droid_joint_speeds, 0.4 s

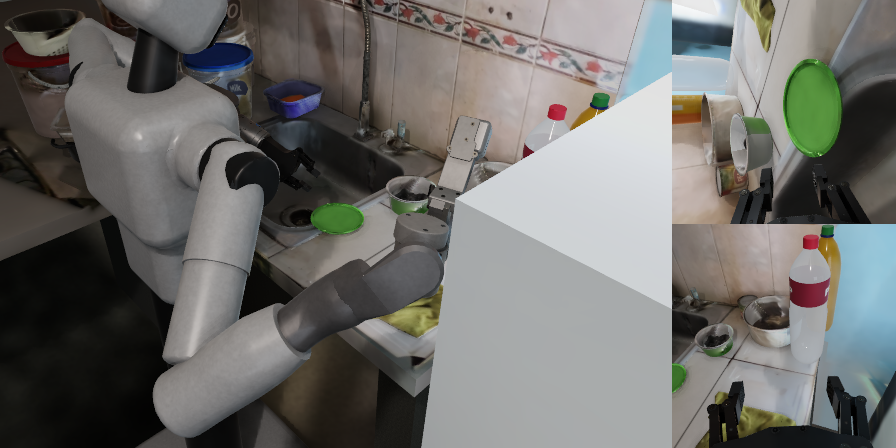R joints -49 30 91 -123 50 46 68, 252 -442 467, 90 35 -27, 36 -93 -2, 72. L joints -88 70 121 -120 12 -14 -1, 360 51 229, 31 -85 -44, -36 32 -88, 36. Camera -392 -858 949, 55 60 -58, 74 -67 0

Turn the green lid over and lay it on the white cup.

[0.00, 0.00, 0.00, 0.00, 0.00, 0.00, 0.00, 0.00, 0.81, -0.13, -0.51, 0.47, 0.90, -0.27, 0.69, 0.51]
